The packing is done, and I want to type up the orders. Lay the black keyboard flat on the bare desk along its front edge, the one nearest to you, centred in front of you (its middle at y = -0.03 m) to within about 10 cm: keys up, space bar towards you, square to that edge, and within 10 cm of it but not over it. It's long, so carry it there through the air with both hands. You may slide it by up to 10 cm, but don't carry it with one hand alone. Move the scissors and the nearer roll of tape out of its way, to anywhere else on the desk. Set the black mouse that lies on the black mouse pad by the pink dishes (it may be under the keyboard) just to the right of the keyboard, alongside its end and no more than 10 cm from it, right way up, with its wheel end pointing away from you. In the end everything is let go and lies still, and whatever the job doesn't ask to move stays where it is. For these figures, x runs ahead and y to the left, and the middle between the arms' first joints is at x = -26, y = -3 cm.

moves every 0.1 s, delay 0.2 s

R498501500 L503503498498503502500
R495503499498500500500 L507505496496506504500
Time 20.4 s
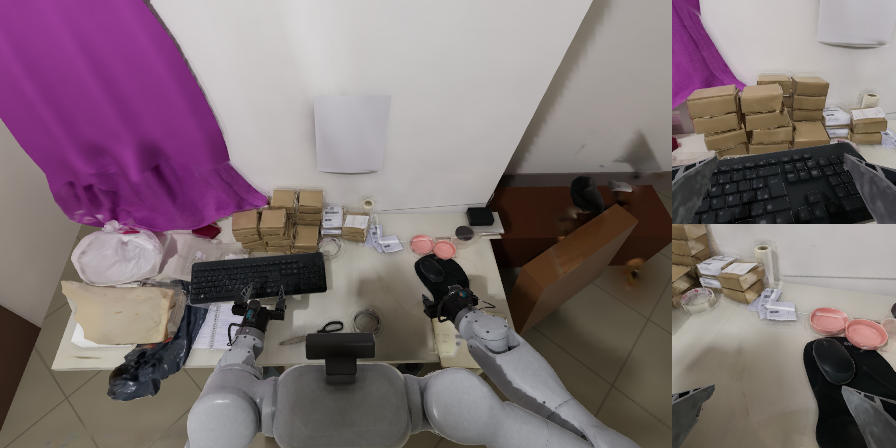C556 R572771370475560576596503529082e618704254 L451766371511524596599499489083e425741233

R491504499497500499500 L511508494493509508500
R488505499497500499500 L514511492491511510500
R485506498496500499494 L515510492491513510500
R484508497496500499494 L515510493491514510500
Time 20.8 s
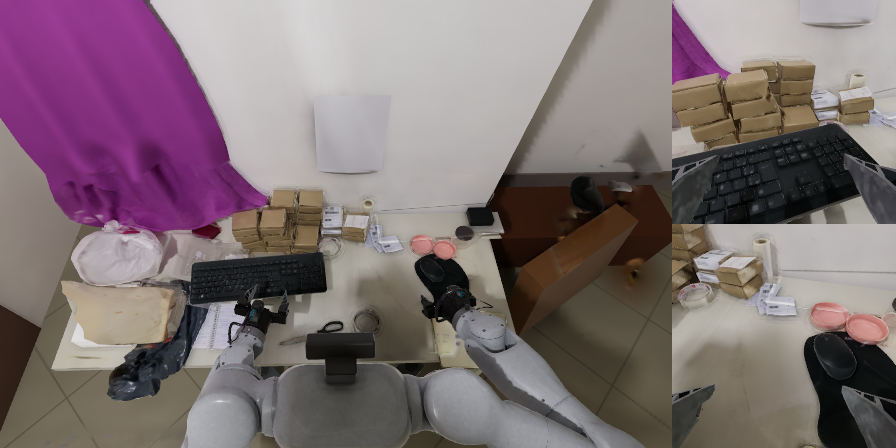C556 R571773369477563574596503528082e619703257 L456770368519535592597506477083e419739235

R481508498496499499493 L515510493491513511494
R479510497495500499500 L515509493492513511494
R478510497494499498493 L517509492492514510494
R477510497494499499495 L515511493491514510500
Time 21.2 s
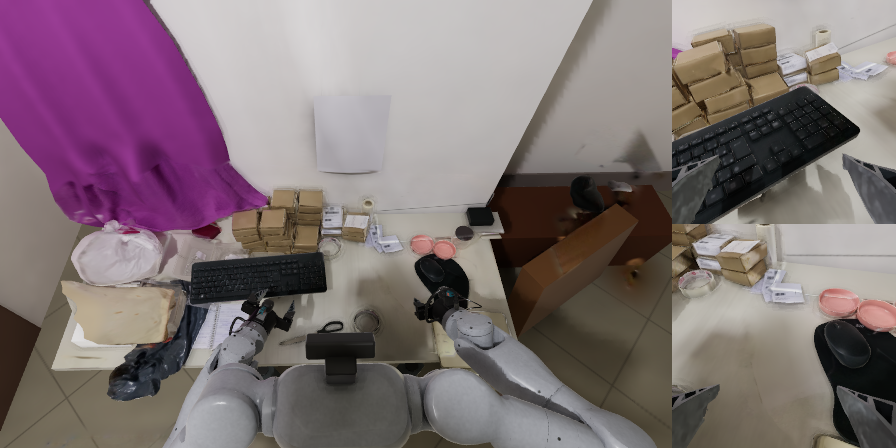C556 R565777368480568570597503525074e621703265 L462775365529551581590515458078e410738243

R478510498494499498493 L515511493491514510500
R478510498495499498495 L515510493491513511500
R478510498495499498493 L515511493491513511500
R478512497494499498500 L516510494492514510500
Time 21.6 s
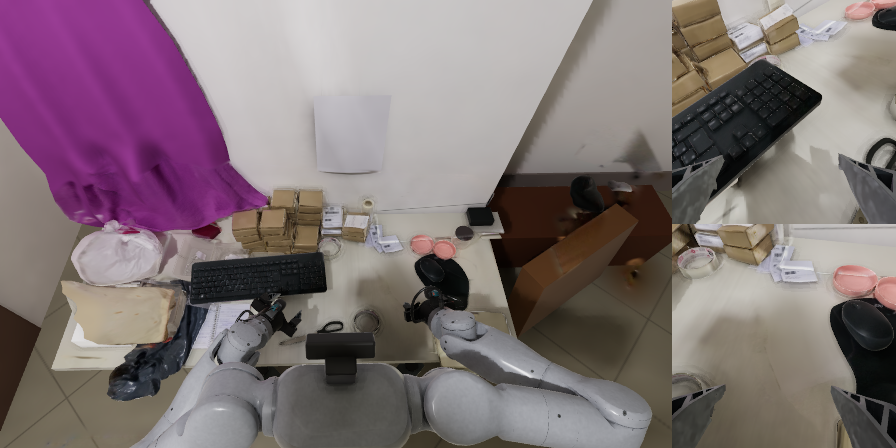C556 R559781367482574565597503523067e623700277 L467780362535565567579519442076e403737253

R478512497494498498494 L514511495492514510495
R479513496494498498500 L514512495491513511495
R481513497494499498493 L513512495491513511495e480473567
R481513497494499498495 L512511496492514511500
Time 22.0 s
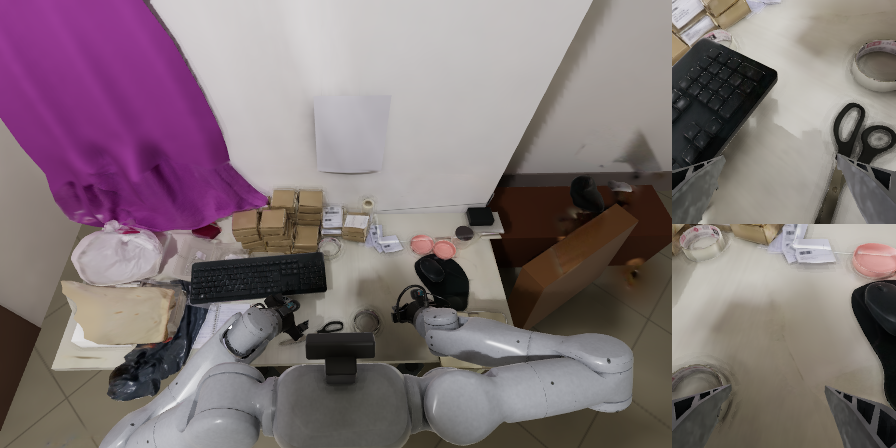C556 R550787365485580558598503522058e620694299 L475787357536581547562518423072e397735273

R481513497494499497493 L506512497493514513500
R481513497494499497500 L508512497492514513500
R480513498495499498494 L508513497491515514500e513453577
R481513498495500499500 L508514497491515515500e522454575
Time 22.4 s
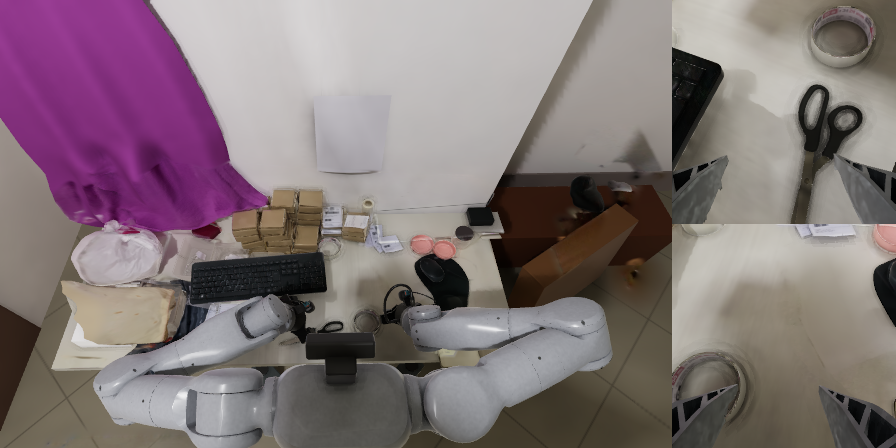C556 R545791363488585552598501521051e615692313 L480791354534588532547513413069e392725295

R487509498497499499500 L504509501495511511500e519464554
R490507499498499499500 L502507504497510510494e520472541
R492507499497500499500 L504507501496509508494
R491506499 L507506498496508506500
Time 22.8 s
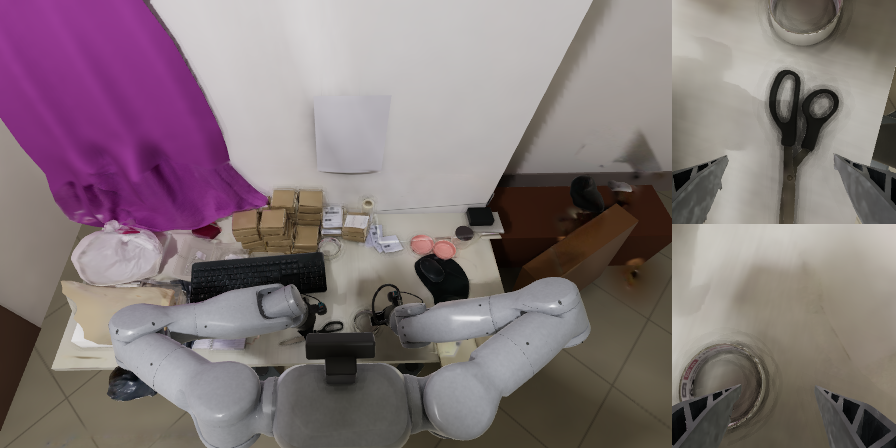C556 R539796362490588546598500521047e609693324 L484796352524596515530508405067e398712318

R493504500498500500500 L505505499497505504500
R495504499498500500493 L504504499497504504500e516486519
R496503500499500499493 L503504499497504504500e516484518
R496503499 L503503501499504503500
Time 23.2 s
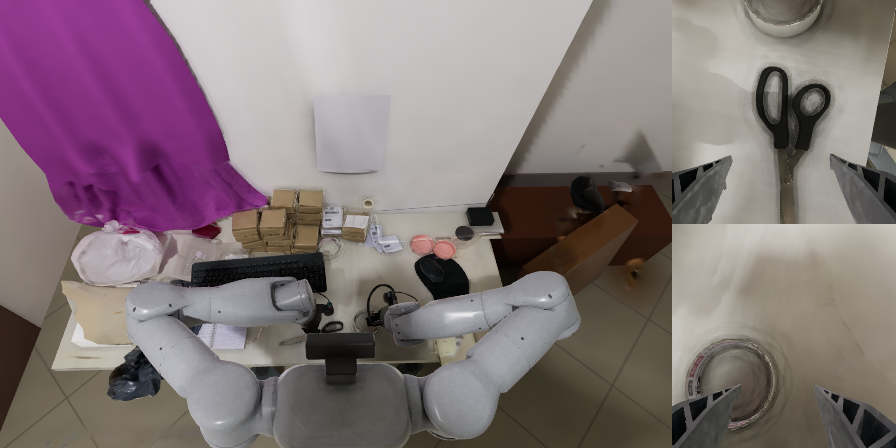C556 R537798362491590544598501520045e606694327 L486798351520598508522504403064e403708327

R495503500499500500500 L503504499498503503500
R496503500 L503504498497504503500e516486514
R496503501499500500500 L503503499498504503500e518481516
R497502500 L501501502500502502500
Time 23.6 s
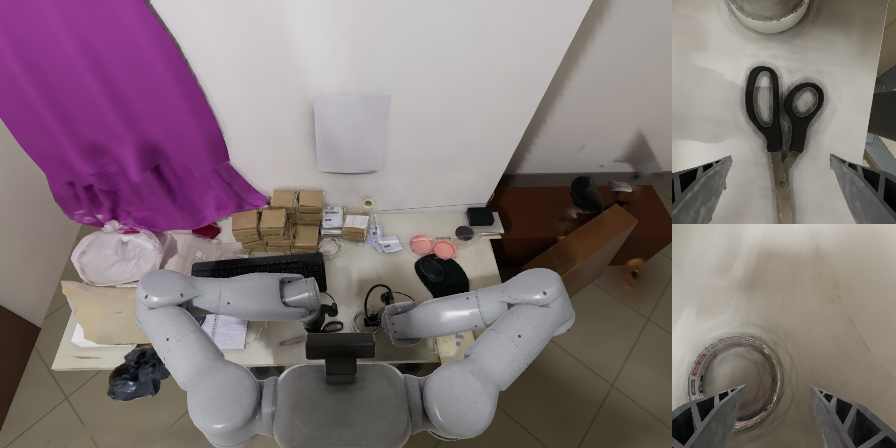C556 R535799361491590542598500520040e605695329 L487800350516599503517501401064e408704332

hold
hold
hold
R500510503 L499511501
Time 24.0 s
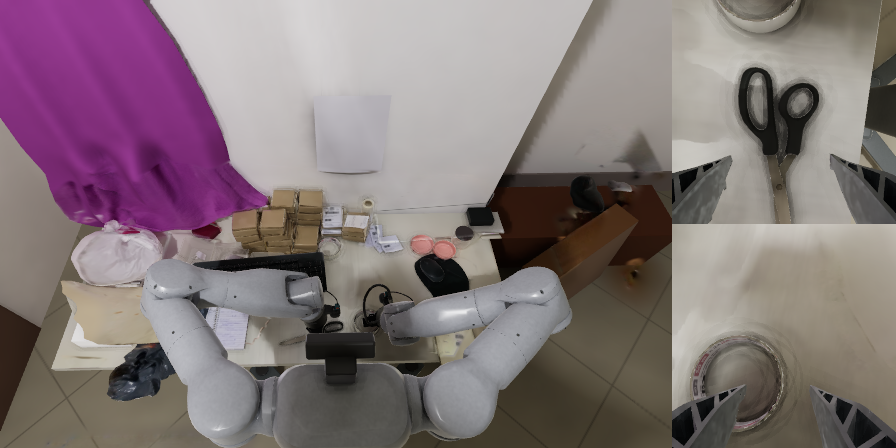C556 R534799361491591541598500520040e604696330 L488800350514599502515500401064e412700336

R500520505 L497522500
R500526504 L496529497499501501500
R500528503 L496530497e514502509
R500524501499500499484 L498525497499501500489e515498509
R501519499499500499484 L496519500501501501489
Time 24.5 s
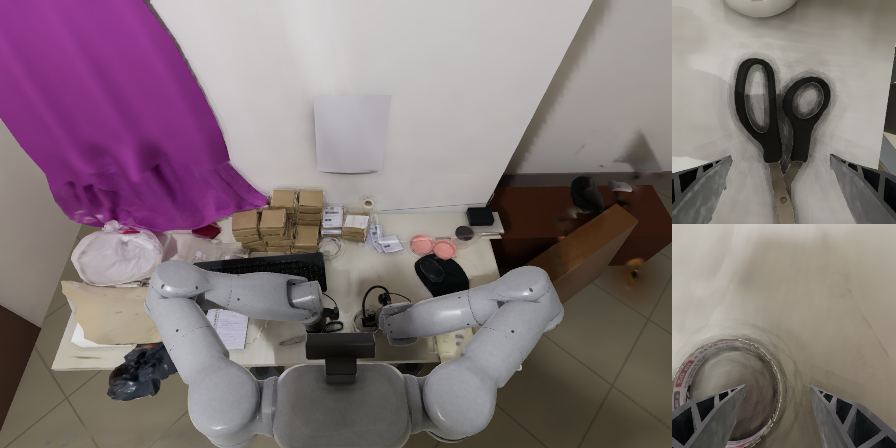C556 R534807364491590542598500520040e601699332 L487808350514599502514500401064e414703337

R499509499500499500467 L498509500501500501460
R500503499500500500474 L499504498500500500460
R500501499500500500488 L500501499499500500460
L500501499499500500465
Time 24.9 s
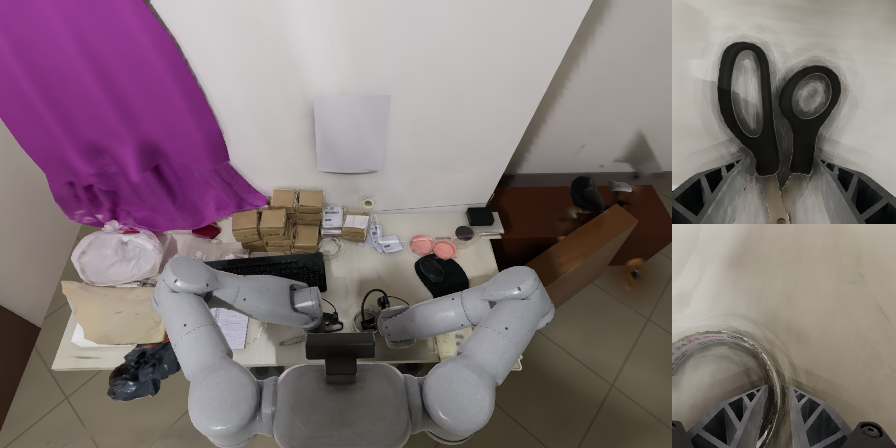C556 R534812364492591542598500520004e599702334 L487814350514599503514501401035e417703339

L499501499499500500465
L499501498500500500465
L499500498
R500500499
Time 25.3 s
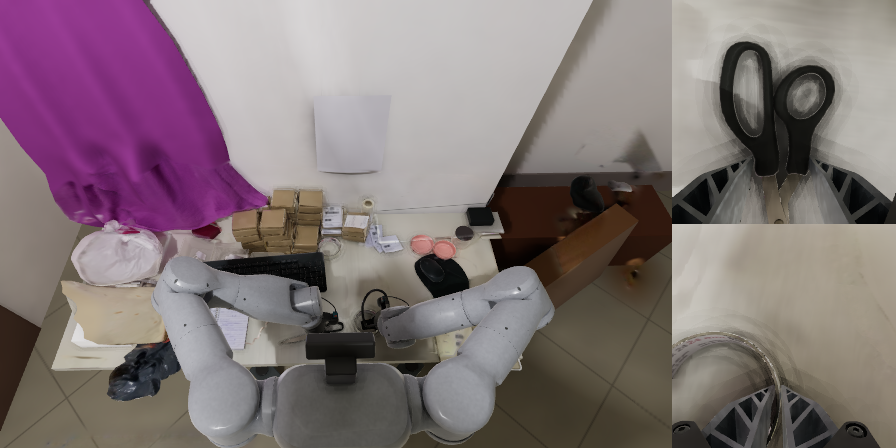C556 R534812364492590542598500520004e599702334 L487814350514599502514500401035e417702339

R500491500 L500491500e504485504
R500482501 L500482501e504478504
R501473508 L501473511
R500469515 L500471514
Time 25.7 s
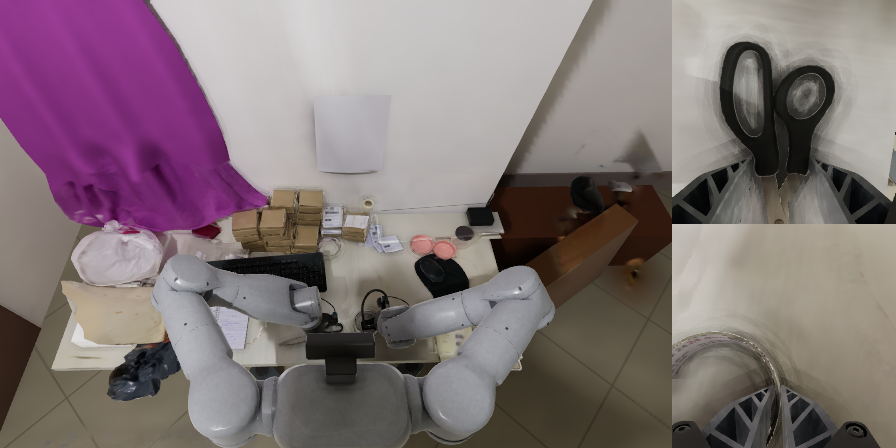C556 R534810363492591541598500520004e600701333 L487811349514599501514499401035e417699339

R500479513 L500481511
R500490507 L502492505e502491501
R500497501 L501498500e503495502
R500498501 L501498501
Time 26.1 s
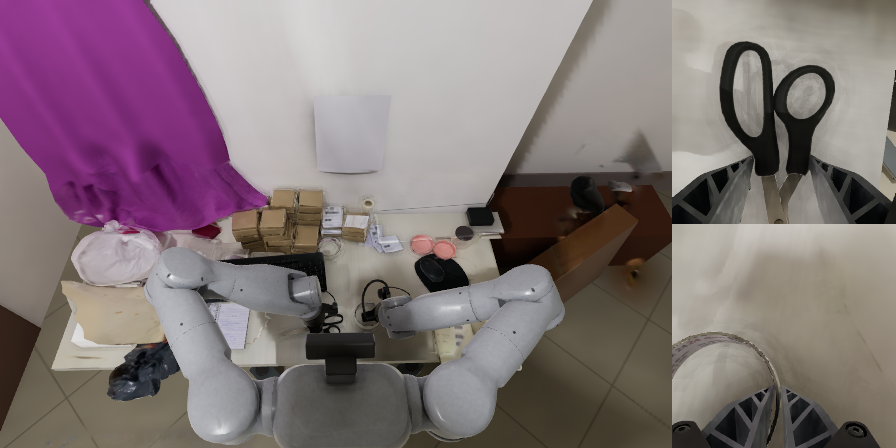C556 R534803366492591541598500520004e602697332 L486805352514599502514500401035e417693339

R500498501
R500498501
R500498501
hold
hold
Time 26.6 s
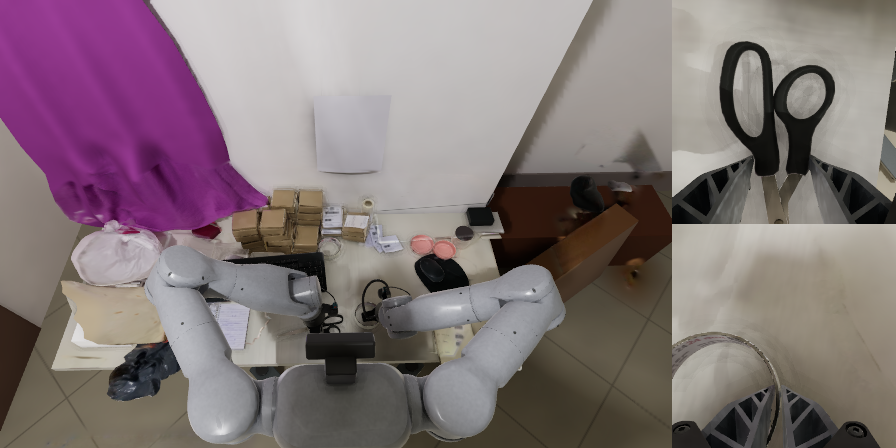C556 R534803366492591541598500520004e602697331 L486804352514599502514500401035e418692340

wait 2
R513500505 L513502508500502500490
R527501509 L526504515
R525501509 L521504511
R526501510 L520505511499503500490e527497511
R529502513 L524506516499503501490e534496512
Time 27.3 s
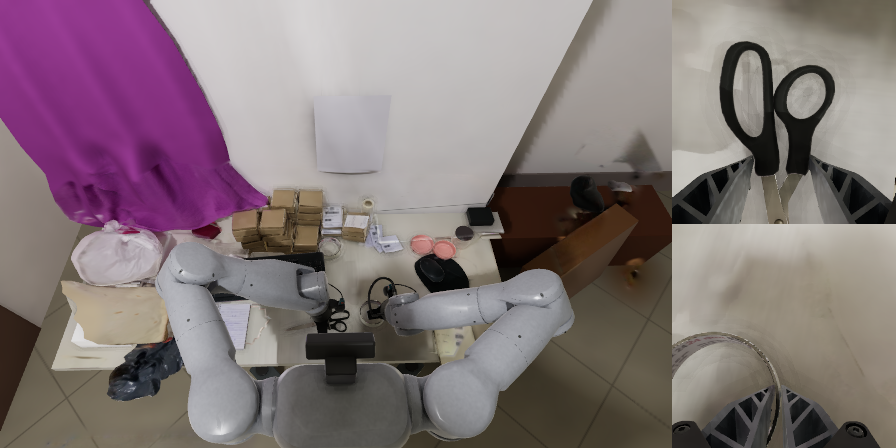C556 R539802368491591541598500521004e605695328 L492805356514599502512501401035e424693343

R537503516 L528505524501504501490
R534502520 L525505525500503500490
R531502524 L523505528500503500490
R529501526 L522505529501503500490
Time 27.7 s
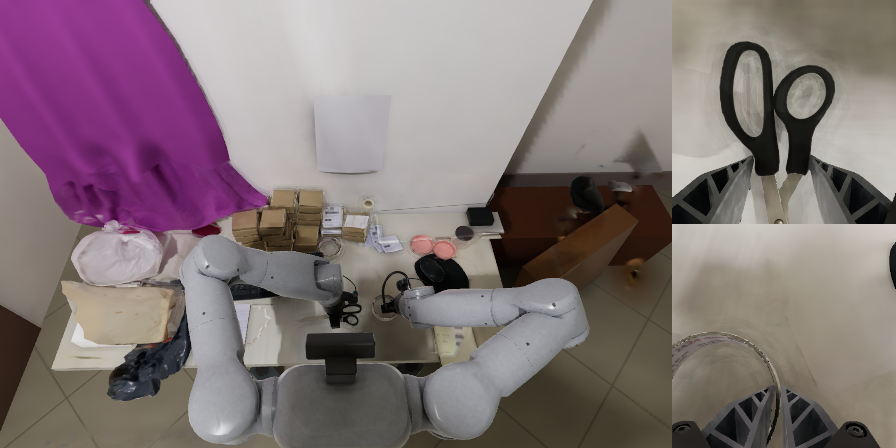C556 R550803374491591541598500521004e610694322 L502806364514599501508500400035e435693347

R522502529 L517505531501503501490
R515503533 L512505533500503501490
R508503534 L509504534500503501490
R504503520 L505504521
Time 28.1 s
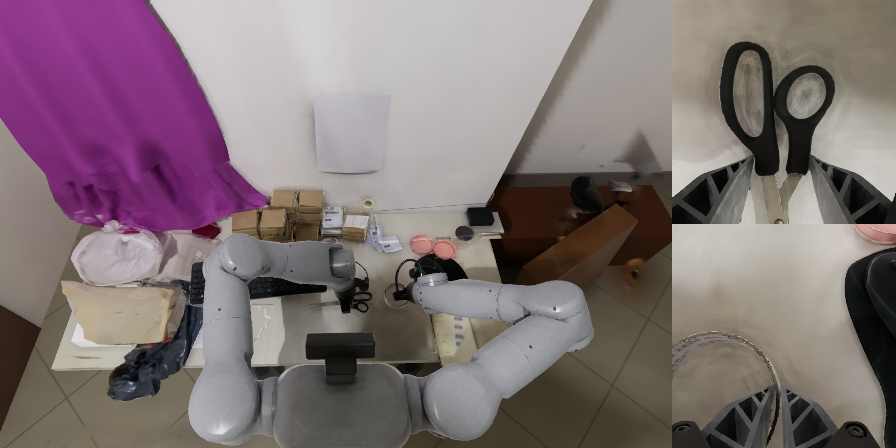C556 R559804385491591541598500520004e611693321 L510808376514599500503500400035e446694349

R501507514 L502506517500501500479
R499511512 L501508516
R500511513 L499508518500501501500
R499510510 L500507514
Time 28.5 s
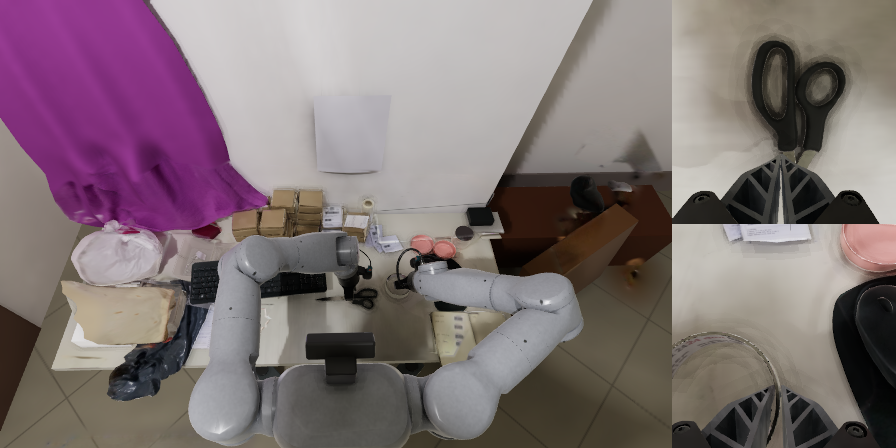C556 R560805393492591542598500520004e607694326 L512809386515599500500500400000e454697350

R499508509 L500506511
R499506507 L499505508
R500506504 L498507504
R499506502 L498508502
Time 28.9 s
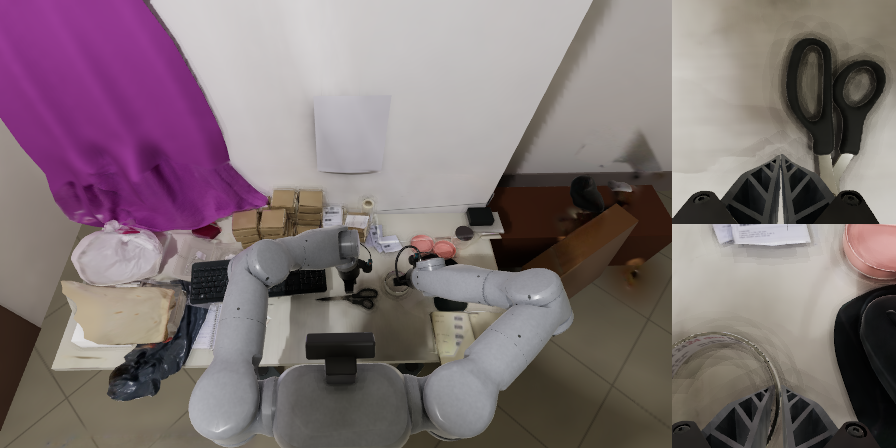C556 R560808397492591541598500520004e604695329 L512810391514599500499500400000e458700349

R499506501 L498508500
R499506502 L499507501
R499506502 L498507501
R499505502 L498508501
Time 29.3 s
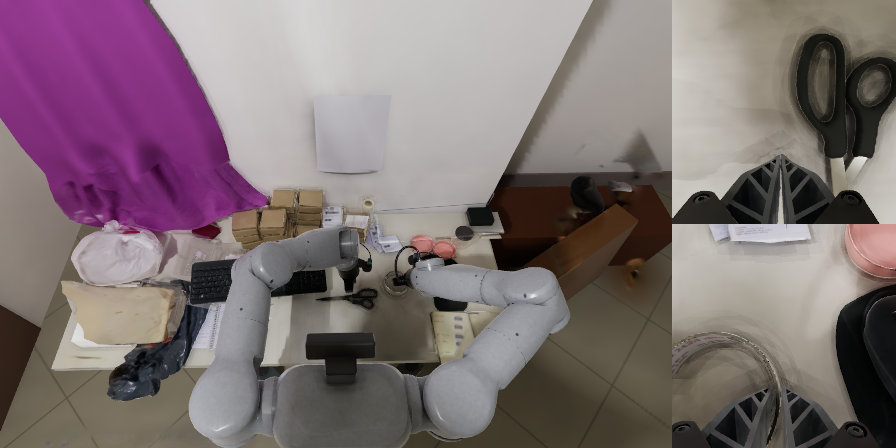C556 R560810398492591541598500520004e603697330 L512812393514599500499500400000e459702349

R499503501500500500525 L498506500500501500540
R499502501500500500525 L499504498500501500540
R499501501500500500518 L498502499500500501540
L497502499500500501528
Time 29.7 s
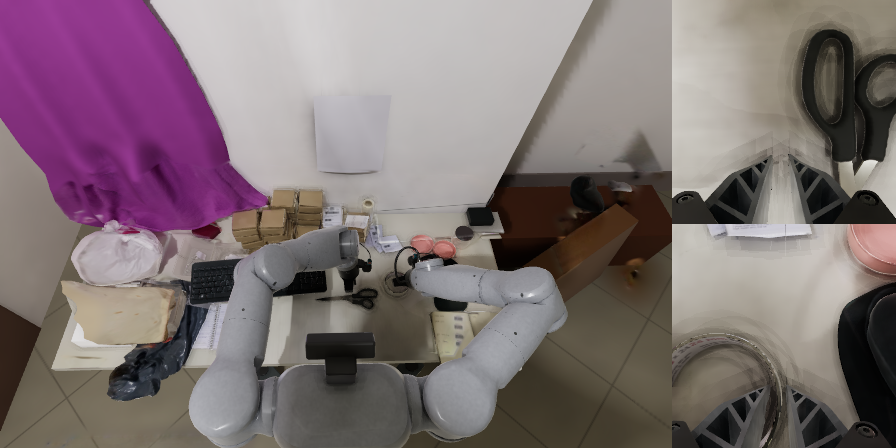C556 R560812398492591541598500520017e603697331 L513814393515599500499500400020e460703349

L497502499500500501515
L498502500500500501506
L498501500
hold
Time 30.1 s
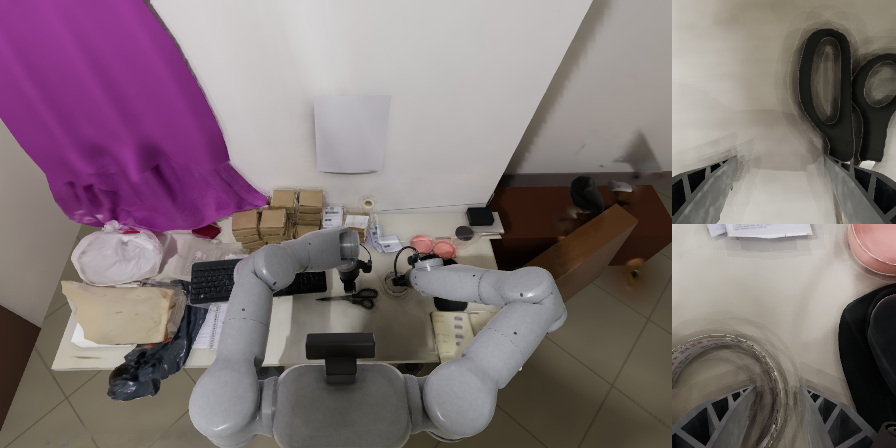C556 R560812398492591541598500520027e603697331 L512814393514599500498500400057e460703349

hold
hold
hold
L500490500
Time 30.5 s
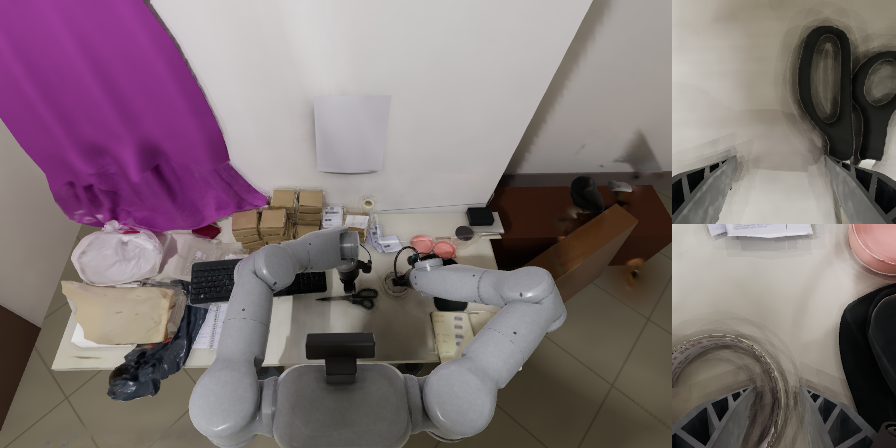C556 R560812398492591541598500520027e602697331 L512815393514599500498500400057e460703349

L500479500
L504479487
L506487473500501499500
L506493467499503499500
L504503479
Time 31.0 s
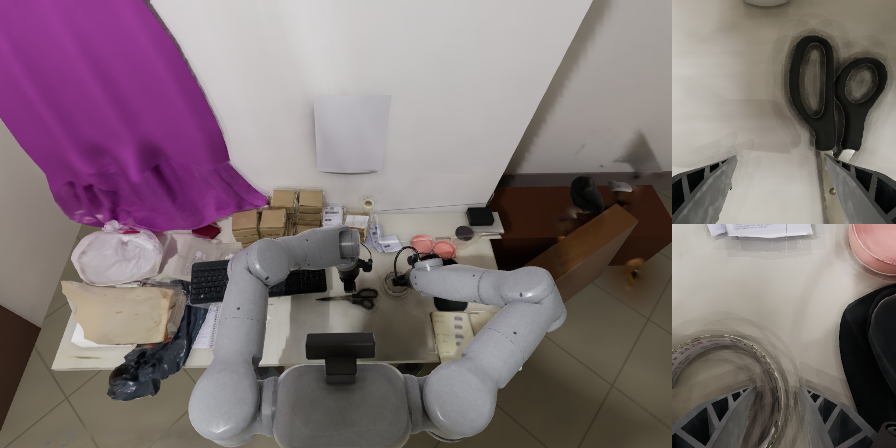C556 R560812398492591541598500520027e602697331 L512809389513599500499501400057e458698350

L504512488
L503516490e498515499
L502514493499500500495e498514499
L502511497499500499495
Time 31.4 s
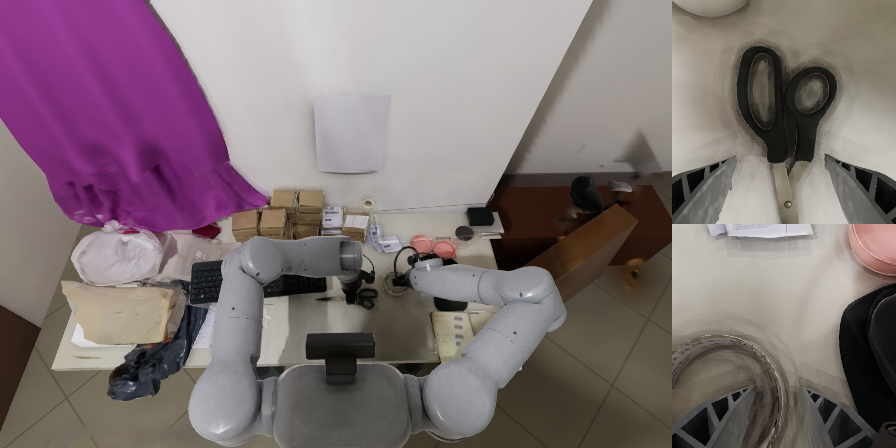C556 R560812398492591541598500520027e602697331 L514811382513599500496501400057e455698350

L501506499
L502502498500500499460
L502501498500500500460
L501501497499500500460
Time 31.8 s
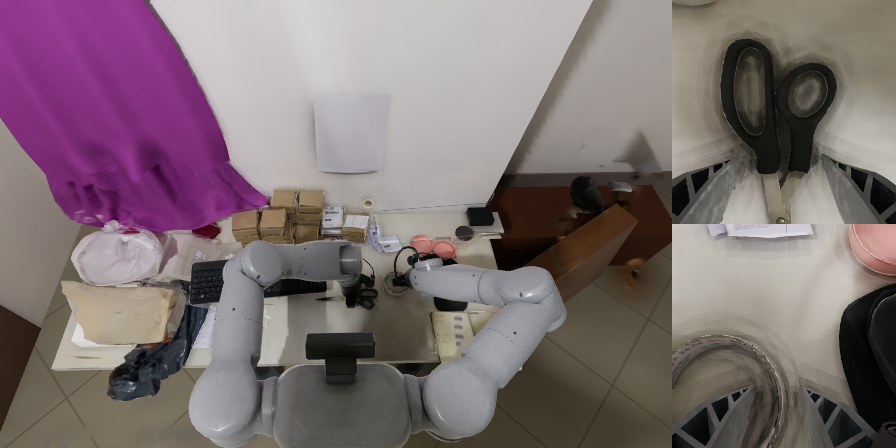C556 R560812398492591541598500520027e602697331 L514815381514599500497501400047e455701349

L501501497499500500465
L501501497499500500465
L501501498499500500465
L501500498
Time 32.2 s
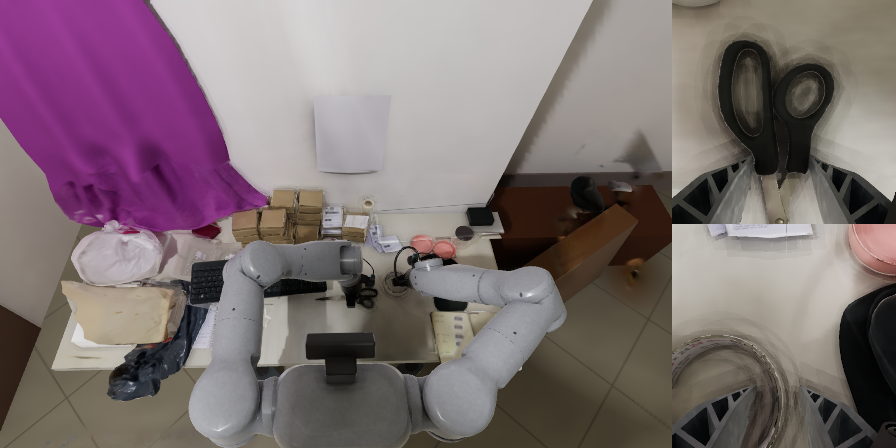C556 R560812398492591541598500520027e602697331 L514815381514599500497501400035e455701349

L501500498
L501493499
L501485501
L500486505
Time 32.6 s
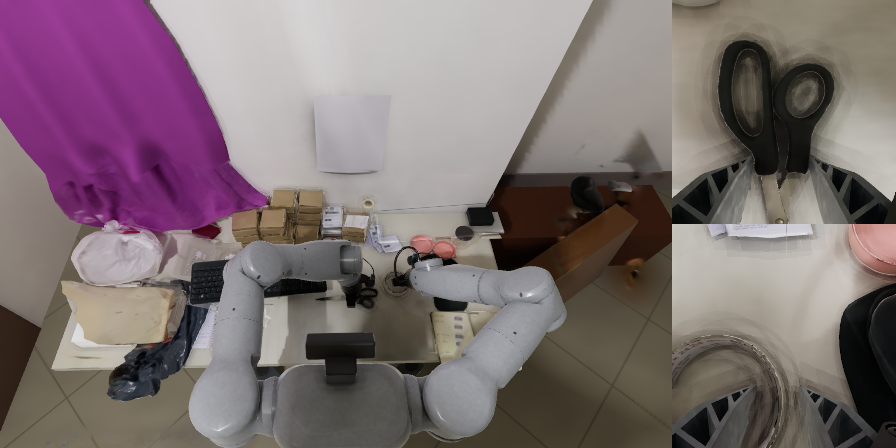C556 R560812398492591541598500520027e602697331 L514815380514599499497499400035e455701349

L500492506
L500497502
L501497503
L501497503
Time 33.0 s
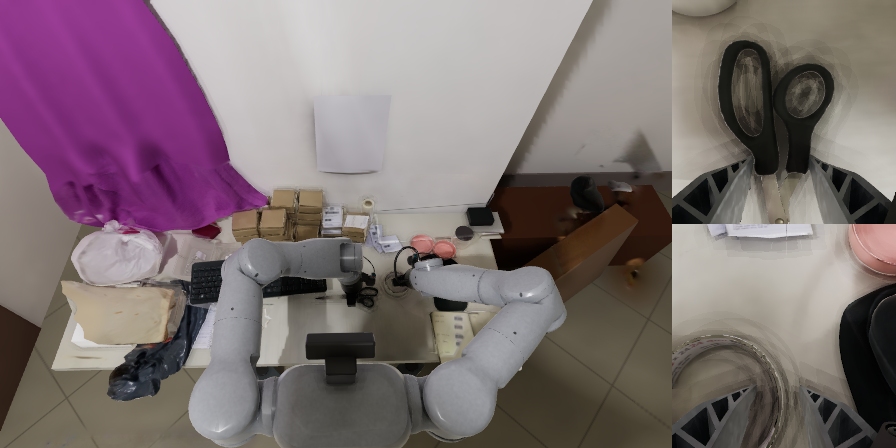C556 R560812398492591541598500520027e602697331 L514812381514599499496499400035e454699350

L501497503
L500498502
L500499502
hold
hold
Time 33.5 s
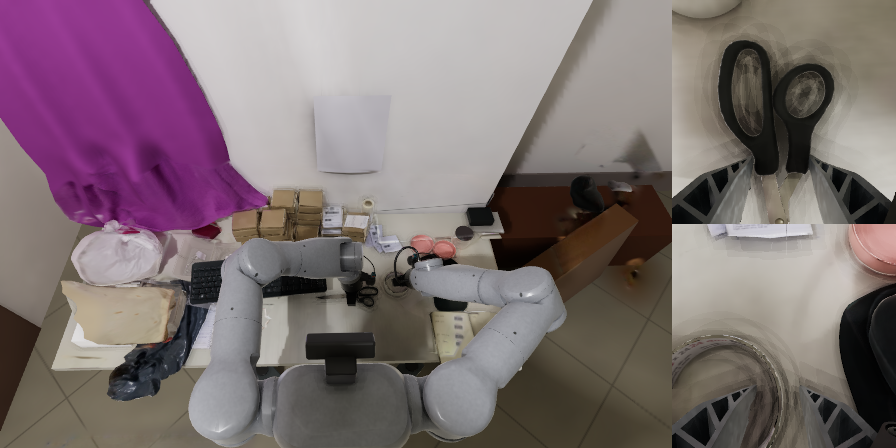C556 R560812398492591541598500520027e602697331 L514811381514599499497499400035e454699350

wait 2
L500500511
L499500519
L498502517
L499504512
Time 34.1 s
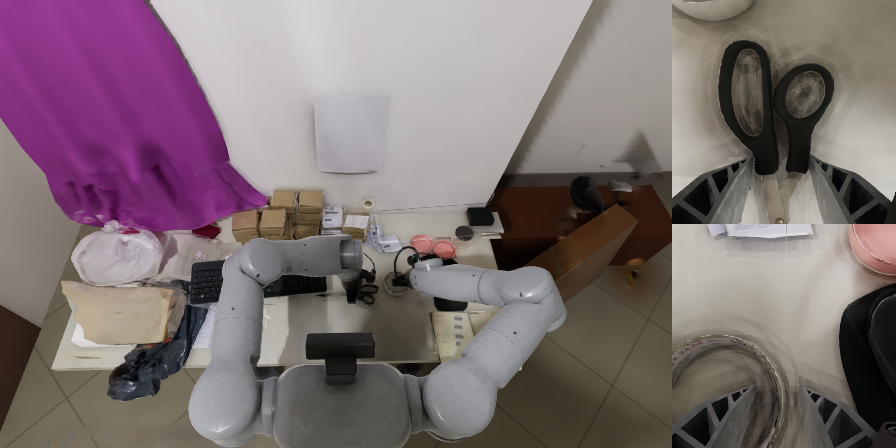C556 R560812398492591541598500520027e602697331 L514811384514599499497499400035e455699350

L499506510
L499506510
L499506508
L499505507
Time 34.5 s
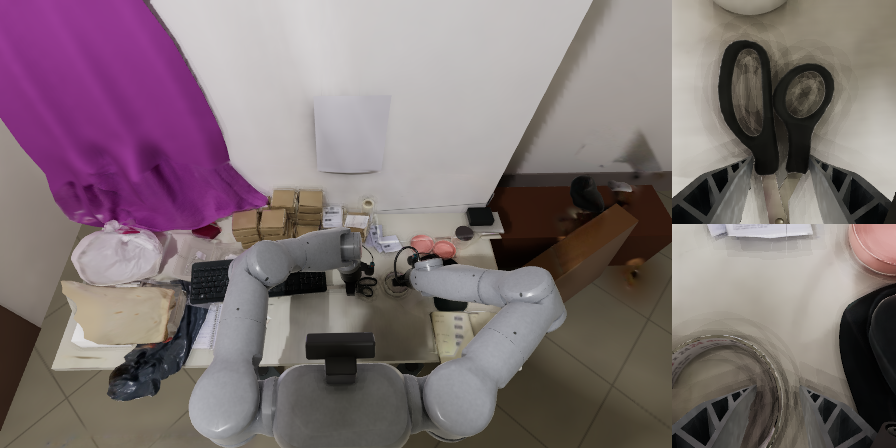C556 R560812398492591541598500520027e602697331 L514811390514599499497500400035e458701349

L499506504
L499508502
L500509501
L500507500
